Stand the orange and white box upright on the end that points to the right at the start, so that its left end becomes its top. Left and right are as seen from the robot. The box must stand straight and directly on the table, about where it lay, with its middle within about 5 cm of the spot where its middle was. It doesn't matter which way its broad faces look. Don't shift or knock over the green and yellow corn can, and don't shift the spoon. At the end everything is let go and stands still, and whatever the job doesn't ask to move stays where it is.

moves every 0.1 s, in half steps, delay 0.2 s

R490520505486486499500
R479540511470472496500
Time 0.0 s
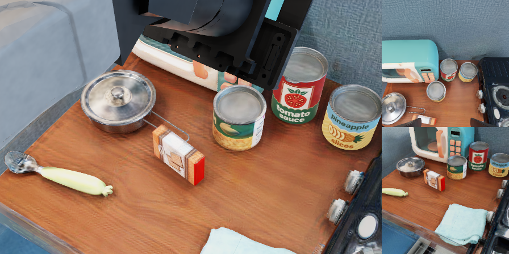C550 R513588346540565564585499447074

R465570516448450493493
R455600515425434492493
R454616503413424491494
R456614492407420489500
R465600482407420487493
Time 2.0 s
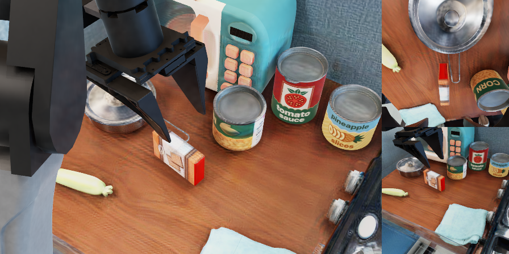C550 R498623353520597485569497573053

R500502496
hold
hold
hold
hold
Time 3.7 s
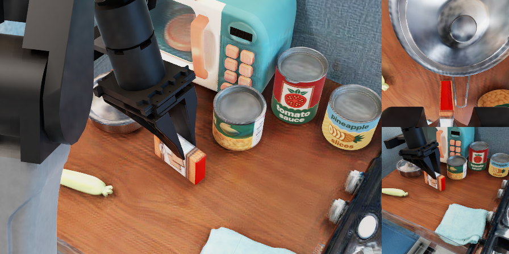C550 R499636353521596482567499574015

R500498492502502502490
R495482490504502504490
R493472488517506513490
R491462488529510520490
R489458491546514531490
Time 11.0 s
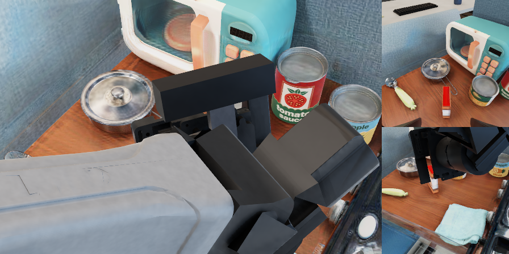C550 R501617338469541586594500534074

done
